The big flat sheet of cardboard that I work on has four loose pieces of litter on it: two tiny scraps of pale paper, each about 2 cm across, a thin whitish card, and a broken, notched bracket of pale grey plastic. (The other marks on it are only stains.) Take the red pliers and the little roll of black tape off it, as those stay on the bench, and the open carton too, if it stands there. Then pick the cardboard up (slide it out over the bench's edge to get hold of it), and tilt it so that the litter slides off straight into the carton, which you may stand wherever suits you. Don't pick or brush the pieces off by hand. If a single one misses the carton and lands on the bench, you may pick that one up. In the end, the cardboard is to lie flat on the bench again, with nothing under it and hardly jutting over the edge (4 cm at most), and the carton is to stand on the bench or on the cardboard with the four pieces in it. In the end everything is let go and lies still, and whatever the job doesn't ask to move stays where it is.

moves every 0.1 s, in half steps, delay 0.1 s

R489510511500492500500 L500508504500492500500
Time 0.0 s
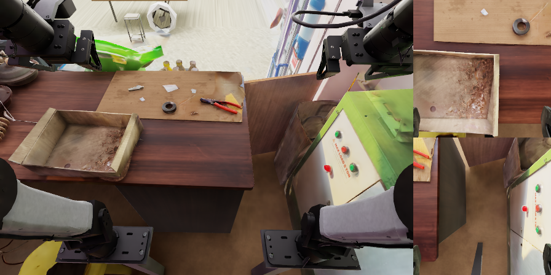C552 R570564343499591542600502498098 L429561347502588547600498499098

R479518522500484500500 L498516510501484502500
R464532539502472499500 L494526516503470503493
R450542551503462501500 L496530517503460503493
R455534538501468502500 L497520508503464503500
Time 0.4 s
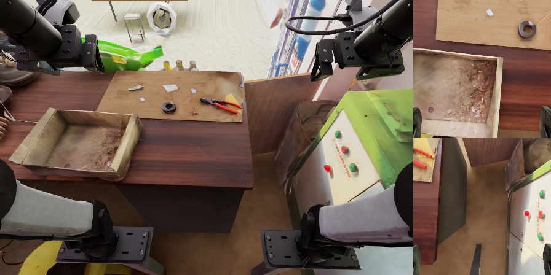C552 R566569349494591542599502510098 L429567351496589546599499511092

R454534539499466503493 L492516508505460502494
R450534545503462501493 L490516513508456503494
R454530539503466501500 L493514509508462503500
R451538538501462502500 L491516510506458504495
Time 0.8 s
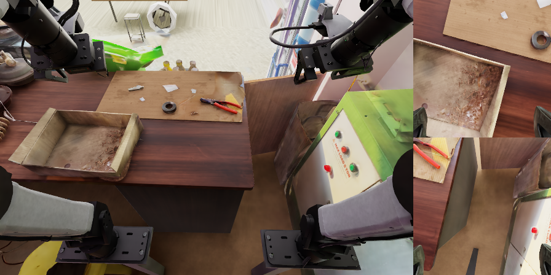C552 R560575354488591540597502524092 L429571353487588545596500526086

R448536546503458503500 L490520513507454506495
R454532539501464502500 L492518512506460504500
R449536539501460502493 L488526514504456505495
R445536545503458503493 L488530518504452505495
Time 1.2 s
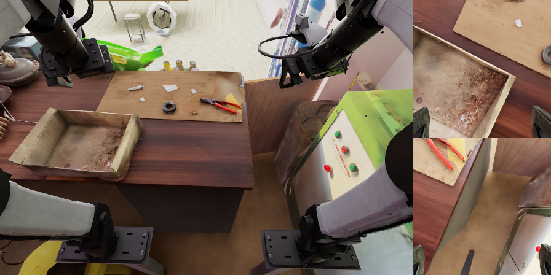C552 R555580361481591538591502540089 L428575354477587543590501544079

R451530538503464503500 L492524516504460505500
R448536537502462504500 L490526517506458504495
R445534545505458502500 L488524518509454505495
R451526538503462503500 L491522515507460506500
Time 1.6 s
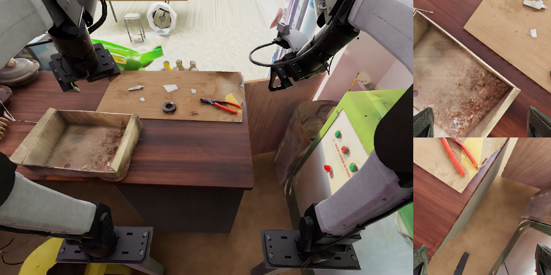C552 R548587367474590534583503556086 L427580357468587538579502561073

R447526544505460502494 L492526516505458507495
R443518555510458504494 L491526519507454506495
R448506552512462503500 L492520516507462506500
R446510553510460504500 L493518518509460507495
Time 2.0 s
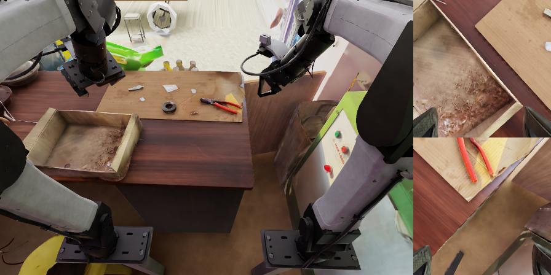C552 R542596372468591525571505570081 L426586359459586530565505576069

R443510561513458505500 L493516520509456507495
R448508552513464505500 L495512519509462507500
R446514551510462504493 L495510524511460506494
R448508552510462504493 L493500525514460507494
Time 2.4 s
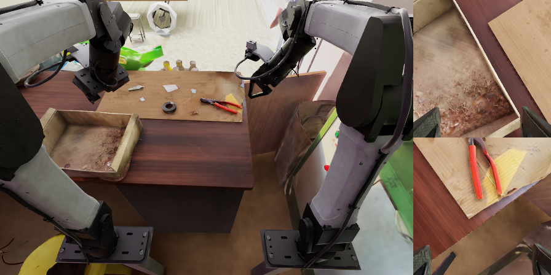C552 R536601379463591521558505581077 L425592361452585521550507587061

R446508553510464504500 L494502526514462507500
R459504532509474505500 L496508528514460507495
R473492518509484505500 L497508529514460507495
R481480512509490505500 L499508529514462507500
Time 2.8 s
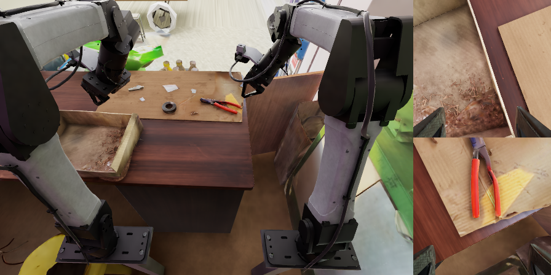C552 R531605384461590517547504588074 L424596363447584512532507595054

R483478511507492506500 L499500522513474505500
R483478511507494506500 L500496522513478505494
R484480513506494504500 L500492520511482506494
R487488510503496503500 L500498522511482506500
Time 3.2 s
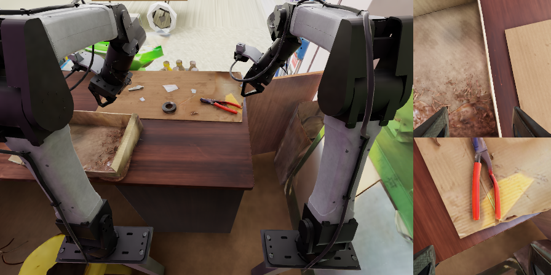C552 R530603385459589518545502589074 L424599365444583507519504598049

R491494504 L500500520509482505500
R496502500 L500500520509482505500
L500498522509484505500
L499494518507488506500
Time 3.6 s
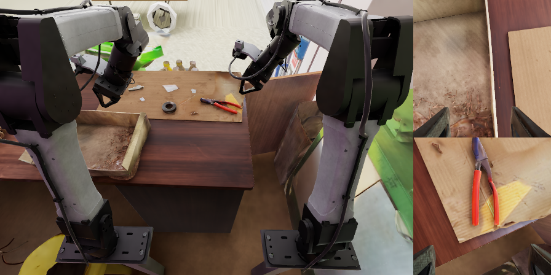C552 R529603386458589518544502590074 L424602366443582502509504600049

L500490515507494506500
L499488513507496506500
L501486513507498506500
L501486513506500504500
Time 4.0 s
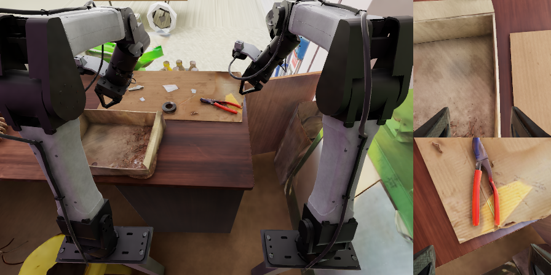C552 R529603386458589518544503590074 L424602366443582501506503600049

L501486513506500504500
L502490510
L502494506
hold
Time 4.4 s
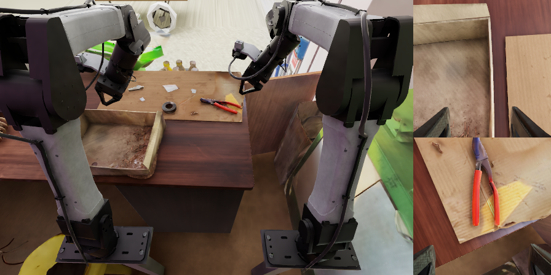C552 R529603386458589518544503590074 L424600368441581503506500600049

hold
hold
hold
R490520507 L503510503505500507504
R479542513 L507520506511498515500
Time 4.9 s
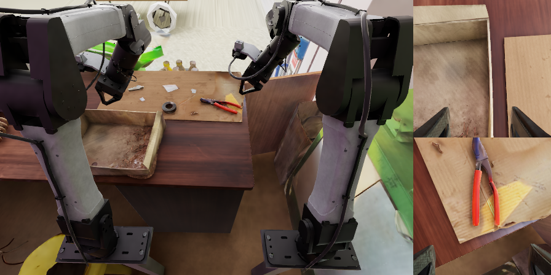C552 R529603386458589518544502590074 L424600368441580504506500600050

R468566518 L509534505515496526511
R465588510496502500500 L506546498516494532509
R474588500490504498500 L500542496514494529500
R477590497488506498500 L496548495512494528505
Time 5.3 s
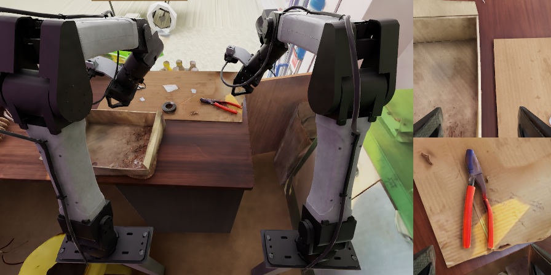C552 R522611391456588521541499591074 L427605371431572512507491599061

R479584502490506498500 L497550497513494525505
R480580500490506498500 L498556494510494524500
R491564493490506496500 L496540491505494517500
R494556492491506495500 L493534490503496512500
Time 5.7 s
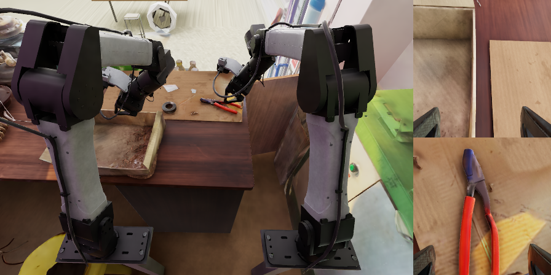C552 R517621393456588520542500591074 L428613372424563514506485599065

R496550495494506496500 L492532490502498506500
R495554493492506497500 L495536489
R498554490491506495500 L496536486495500504500
R500550489491506495500 L497534488494500502500
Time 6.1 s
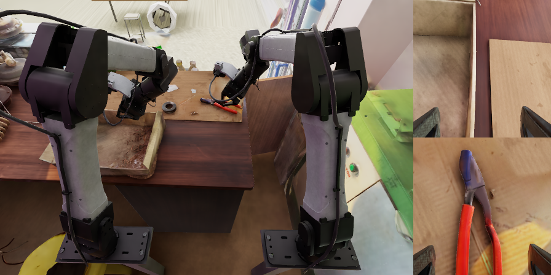C552 R515625394456588520542500591074 L428616372422561516506482598065

R501544491492506497500 L496532486
R502542490492504497500 L496530486
R502542490494504496500 L496530486
R501540491494504496500 L496530486
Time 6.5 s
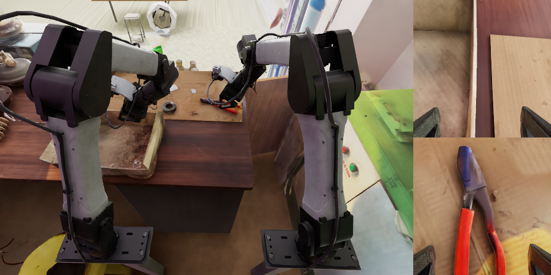C552 R514628395456588520542501591074 L428618373422561516506482598065

R502534488494504496500 L496526486
R505532487494504496500 L498520486
R509528490494504496500 L496516486
R510526487494504496500 L496514486
